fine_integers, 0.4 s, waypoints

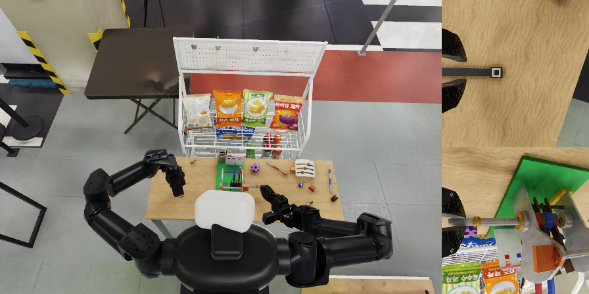R 388 -202 76, 77 47 -43, 50 -3 87, 11. L 412 231 46, 3 -1 -100, -27 96 -1, 28. Camera -112 20 1347, 50 -1 -86, 0 -100 1
38796,-20222,7599,14429,18773,13944,1099,41186,23121,4650,-4220,30857,-158,2847

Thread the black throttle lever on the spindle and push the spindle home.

38768,-20232,7608,14419,18769,13951,0,41264,23259,2612,-4258,30882,-114,2937
